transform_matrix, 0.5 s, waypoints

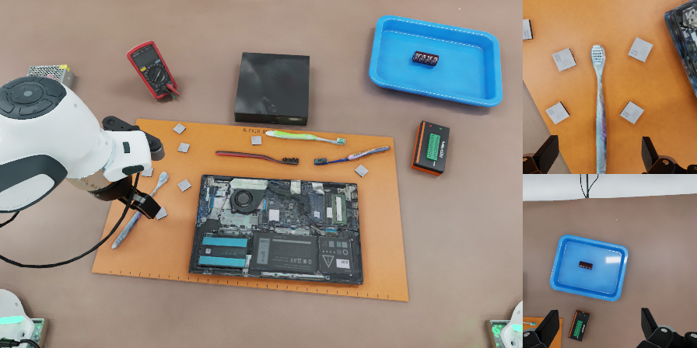R 608 -525 537, 19 -2 -98, -1 -100 2, 88. L 231 276 53, -1 0 -100, -46 -89 0, 87. Camera -8 8 709, 43 1 -90, 2 -100 0
right matrix: 0.982 -0.010 0.190 0.608 -0.007 -1.000 -0.018 -0.525 0.190 0.016 -0.982 0.537; gripper: 0.088
left matrix: 0.888 -0.461 -0.007 0.231 -0.461 -0.888 -0.001 0.276 -0.006 0.004 -1.000 0.053; gripper: 0.087

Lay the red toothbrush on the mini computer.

left matrix: 0.888 -0.461 -0.003 0.232 -0.461 -0.888 0.001 0.277 -0.003 0.000 -1.000 0.014; gripper: 0.036
